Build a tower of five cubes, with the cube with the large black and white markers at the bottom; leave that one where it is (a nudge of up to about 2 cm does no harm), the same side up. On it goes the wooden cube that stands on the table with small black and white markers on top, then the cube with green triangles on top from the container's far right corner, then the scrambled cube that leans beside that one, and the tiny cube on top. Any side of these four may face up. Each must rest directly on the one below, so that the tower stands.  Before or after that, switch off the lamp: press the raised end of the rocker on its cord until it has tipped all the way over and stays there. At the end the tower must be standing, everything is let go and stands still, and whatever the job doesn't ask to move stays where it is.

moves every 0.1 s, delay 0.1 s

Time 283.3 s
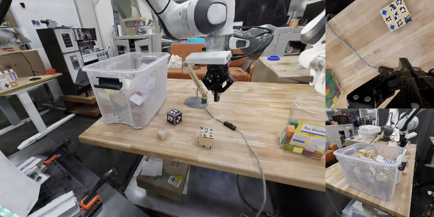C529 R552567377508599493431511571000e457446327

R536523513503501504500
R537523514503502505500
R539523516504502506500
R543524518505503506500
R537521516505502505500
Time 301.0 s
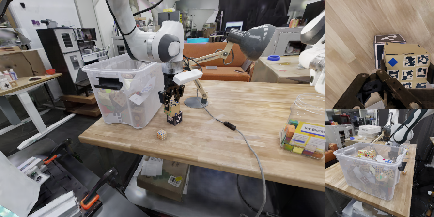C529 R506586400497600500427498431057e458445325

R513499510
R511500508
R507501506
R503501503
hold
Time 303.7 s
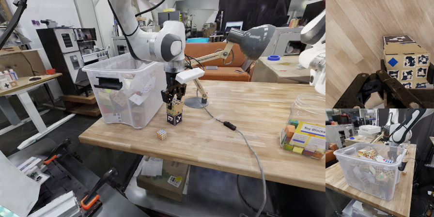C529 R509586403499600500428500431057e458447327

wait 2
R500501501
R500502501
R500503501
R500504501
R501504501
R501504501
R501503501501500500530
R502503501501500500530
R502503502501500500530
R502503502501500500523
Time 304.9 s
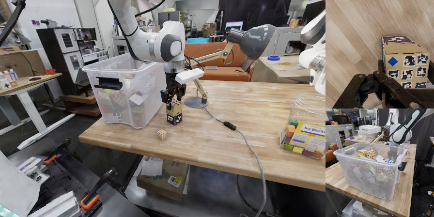C529 R509586402499600500428499431067e458447327

R501503502501500500515
R501503503501500500507
R501503503
R501503503
R501503502
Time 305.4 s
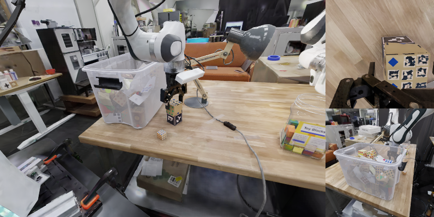C529 R509586402499600500428500431086e458447327

R501503502
R501502501
hold
hold
R501485501
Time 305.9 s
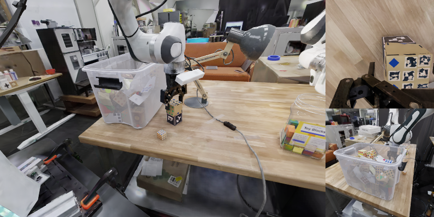C529 R509587403499600501428500431087e458447326

R501471501
R501451507500498499500
R500434510
R498426520499496500500
R497425528499494501500
R497429535499493501500
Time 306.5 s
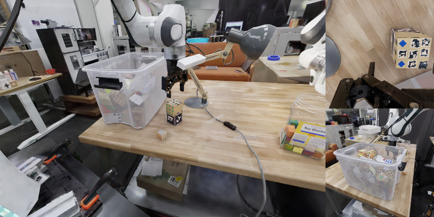C529 R512568410502600504431504428087e454442324

R498434538499492501500
R498438541499493501500
R497440543499494501500
R495442546500494502500
R494443549500493502500
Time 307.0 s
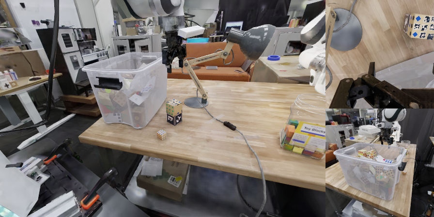C529 R512544425504600505438506422087e450440326

R491450555500492502500
R488457560500490502500
R482473559500491502500
R478487555500491501500
R477497550499492500500
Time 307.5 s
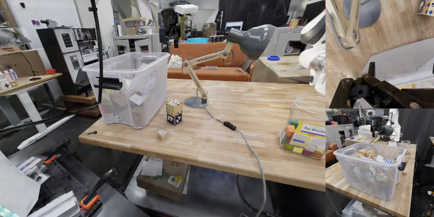C529 R507527444503600508447509416087e449444333

R476499546499493500500
R475496545498494500500
R474493543498495500500
R481493531498496500500
R482498528498497499500
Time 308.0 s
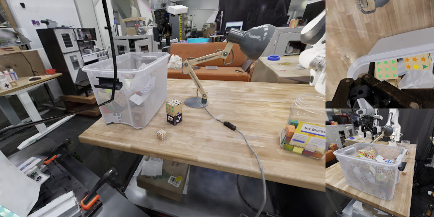C529 R498527458503600510454510412087e449451342

R484502525498498499500
R484505523498498499500
R484505522
R487504516498499500500
R491506510
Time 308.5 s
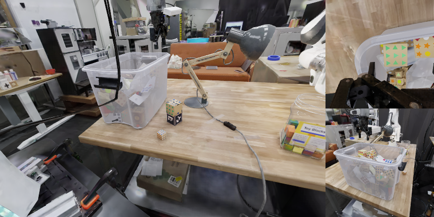C529 R493528467503599510458511410087e447457347

R494507505
R495509503
R494509503
R494509503
R493509504
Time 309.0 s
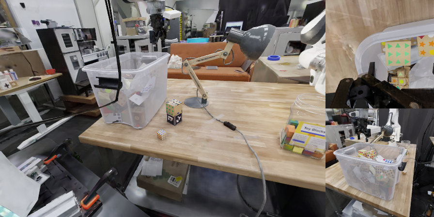C529 R492531468502599510458510410087e448460349

R494507504
R494505505
R495502505
R495501505
R495500505
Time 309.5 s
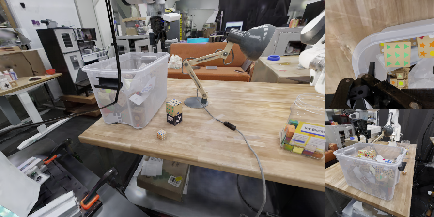C529 R492533468501600509458509410087e448461350

R495500505
R496500504
R498500503
hold
hold
R502500499
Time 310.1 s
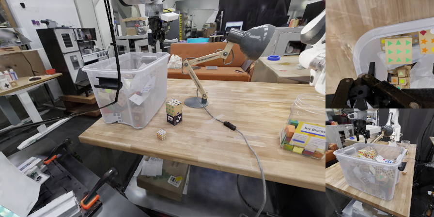C529 R490533469503600509458509410087e446461351

R501500498
hold
hold
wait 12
R498512500500498500477
R497523501500496500477
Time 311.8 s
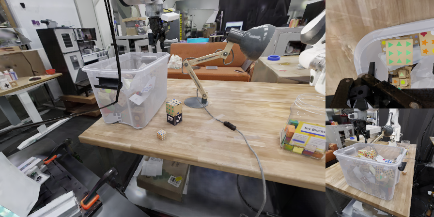C529 R491533469504600509458509410086e446462351

R497532502500496499479
R498535505501495499488
R501526505501496499500
R503523505502497499500
R504519506502497498500
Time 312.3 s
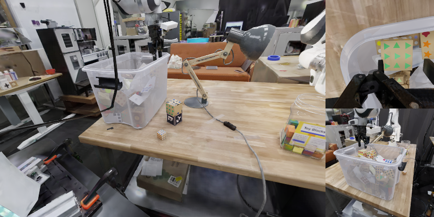C529 R488543469502600507459507409064e447463351

R504517506502497498500
R504512505502497498500
R505508505502498498500
R505504505502498498500
R506502505502498498500
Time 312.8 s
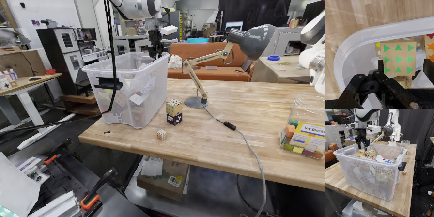C529 R488547469502600507460507409064e448464352

R506502505502498498500
R506502505502498498500
R505506504501498498500
R503509502
R502511501
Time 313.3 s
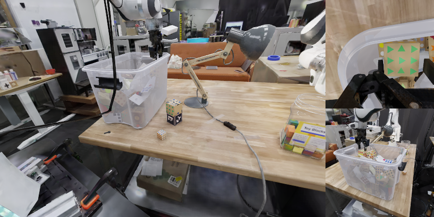C529 R489547470503600508461509409064e448464352

R501511501
R501508501
R500508501
R500508501
R500507501
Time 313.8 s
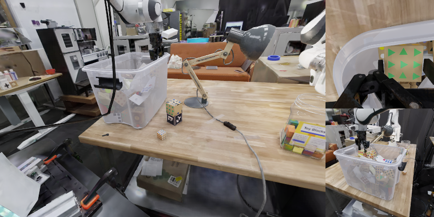C529 R489551470503600508461509408064e448466352

R501505501
R501503501
hold
hold
hold
R501500501500499499460
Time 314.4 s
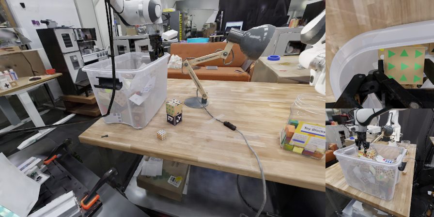C529 R489552470503600508461509408064e448466352

R500500501500499499460
R499500501500500500460
R499500500500500500460
R499500500500500500460
R499500500500500500460
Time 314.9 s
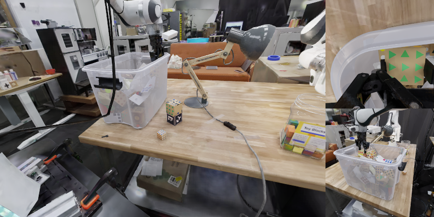C529 R489553470504600508462509408057e448466353

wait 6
R497486500
R495472500
R491455502
R488440502499502501490
R483426502498505501490
R479418504497507501490
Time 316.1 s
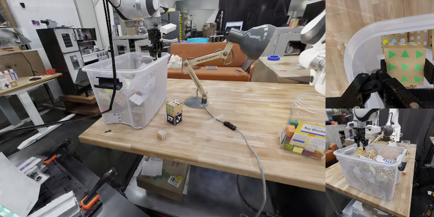C529 R488543472505599510462511408057e446463352

R489424487497511501490
R501432469497513500490
R515455455497512501490
R523472446497511501490
R523486441496509502490
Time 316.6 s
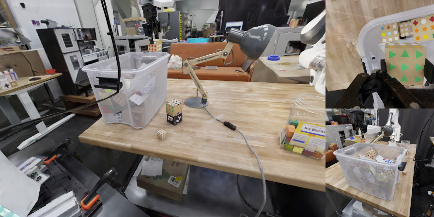C529 R488518467508599508454511412057e442455348

R516494450497507502490
R514497453498506501490
R513498454499505500490
R515498451499505500490
R512496458499504500490
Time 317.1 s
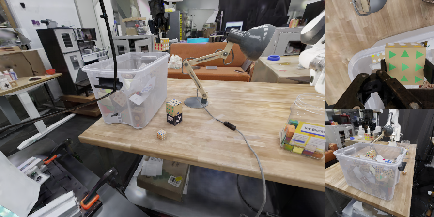C529 R497518453508600505448509415057e444446340

R512497456499503500490
R513499455499503500490
R515501452
R511500459500502500490
R510503459500503500490
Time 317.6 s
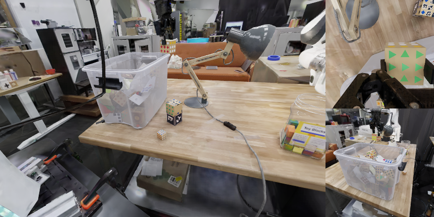C529 R505519439510599503444508418057e443439331

R509507458500503500490
R509510455500504500490
R507508462
R504512463500503500490
R501517464500503500490
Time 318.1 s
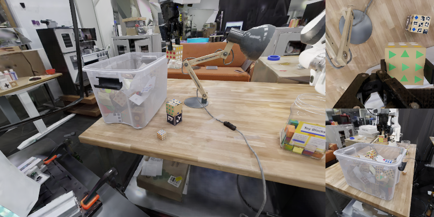C529 R512525425511599502439508421057e442435324

R500522462500504499490
R499518469500503500490
R495522472500504500490
R491525476500504499490
R489531477500505499490
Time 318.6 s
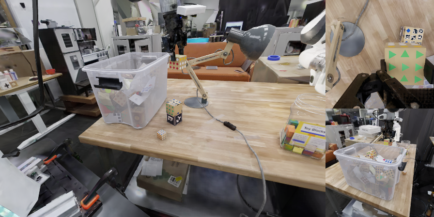C529 R515534415511599501437508423057e441432321

R489525481500505499490
R490527481500505499490
R490529482500505498490
R490533481499505497490
R491527484499504497490
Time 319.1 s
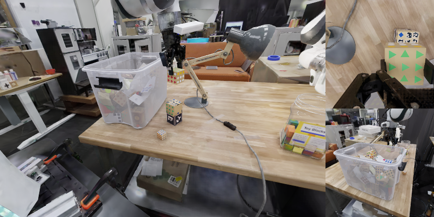C529 R512548409511599501433508426057e442432320

R492527487499504498490
R494526491499503498490
R496525494499503498490
R497524496500503498490
R498516500500502498490
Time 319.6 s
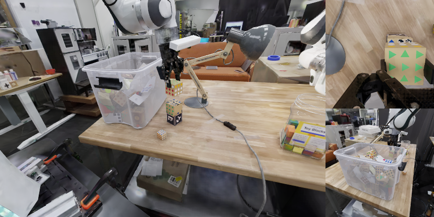C529 R509560403512599500431508428057e443433321

R499513502
R499510504
R500509505
R500509505
R500509505
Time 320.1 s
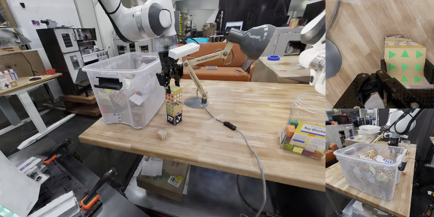C529 R509565402512599500430509429057e444434322

R500508505
R500507505
R500507505
R500504505
R501502505
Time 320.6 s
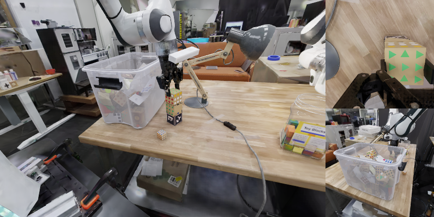C529 R509568402512599500430509429057e446436323

R501500505
R501498505
R501498505
R500498505
R500498505
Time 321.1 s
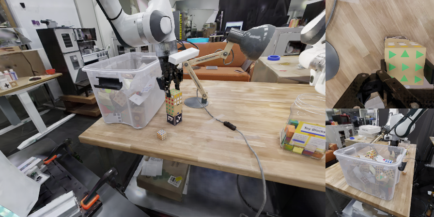C529 R509569402513599500430509429057e446436323

R500498505
R501498504
R501499503
hold
hold
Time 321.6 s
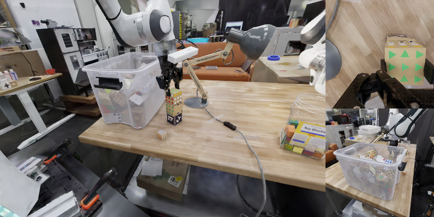C529 R509568403514599500430510429057e446436324

hold
hold
hold
hold
R500499498
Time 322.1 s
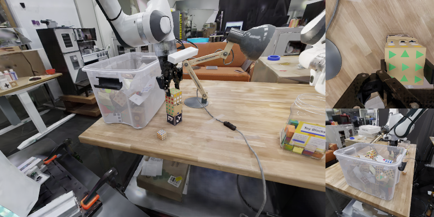C529 R509569404514599500430510429057e446436324

R500499498
R500499498
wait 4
R500500499
R501501499
R501502499
R501503499
R501503500
R501503500
R501503500500500500530
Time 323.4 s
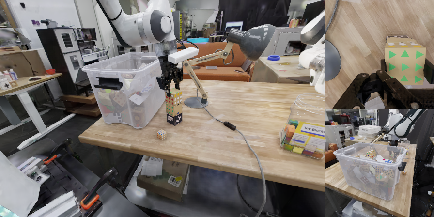C529 R509569403514599499430509429057e446436324

R501503500500500500530
R501503500500500500530
R501503500500500500524
R501502500500500500515
R501502500500500500507
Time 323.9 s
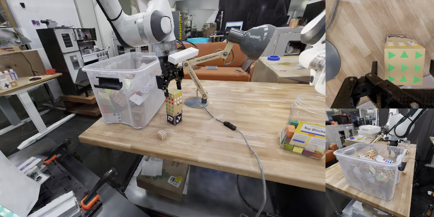C529 R509569403514599499430509429083e446436324

hold
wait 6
R498484501
R497469502
R497447506499498501495
R496429510497495502495
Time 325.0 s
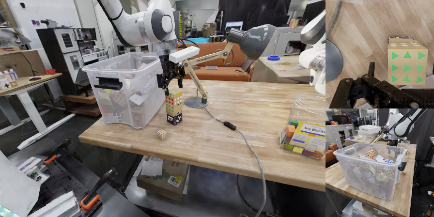C529 R510567404515599499430510429087e446436323

R496421518495490504500
R497420525493486506500
R487430534492482508500
R476441543491480509500
R466460544493482509500
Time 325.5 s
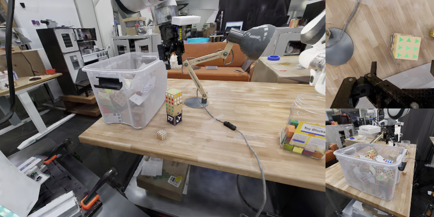C529 R511539411514599493440503420082e440432322

R460475544494485509500
R459486541495487509500
R470494529496491507500
R472495529497491507500
R471495530496491507500
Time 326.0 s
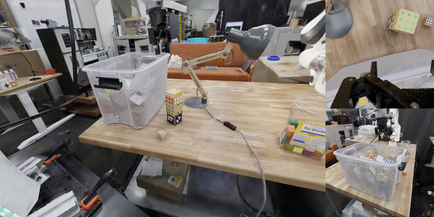C529 R498529424510599487453493412082e440435328

R467493535496489507500
R473494530497491506500
R478497535496489506500
R484499539495487507500
R486501546494485508500
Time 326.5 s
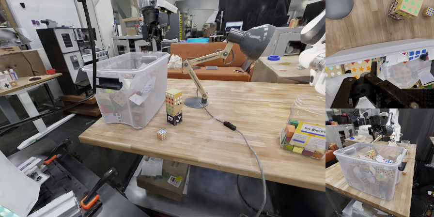C529 R488527434507598483462487409082e440441335

R490503539496489507500
R496510537497490506500
R502515533497491506500
R504515531497492506500
R504515529498493506500
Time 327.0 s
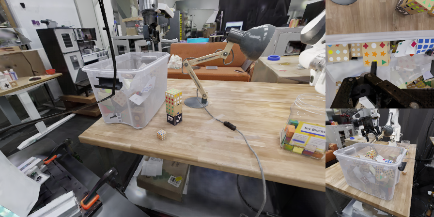C529 R486529446504597478474480406082e443455348

R502512524499494505500
R500511517500495504500
R499510511500496503500
R498509507500497502500
R497508504500497502500
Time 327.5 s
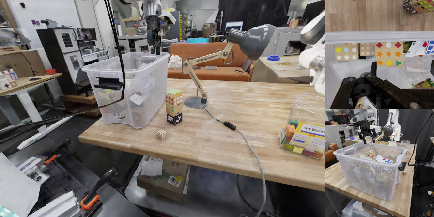C529 R488534451502597477477478405082e444467355

R496508503500497501500
R496508503500496501500
R496508503500496501500
R496506504500496501500
R496505504501496501500
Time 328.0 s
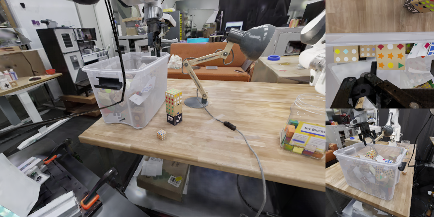C529 R488537451501597476477477406082e444468356

R496503504501497501500
R497501504501497500500
R496501504501497500500
R496501504501497500500
R497501503501497500500
R497501502
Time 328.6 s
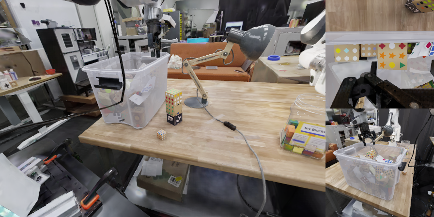C529 R487538452502597477478478405082e444469356

hold
R499499499
R499498498
R499498498
R499498498
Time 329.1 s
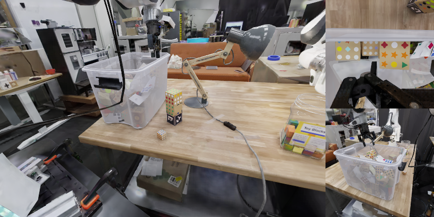C529 R487538452503597477480478405082e444469356

R498498499
R498499499
hold
hold
hold
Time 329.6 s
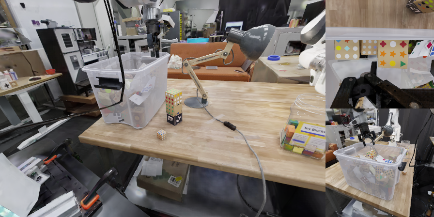C529 R487538452503597477480478405082e444468356

hold
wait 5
R500511499
R500522498
R500521497
R499523496
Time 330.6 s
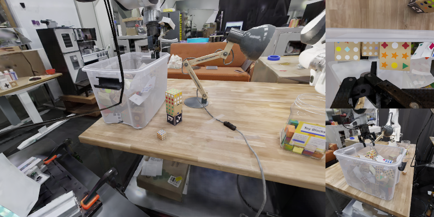C529 R487541452502597477480478404082e444467355

R499521496
R498519496
R498517496
R499514497
R499511497
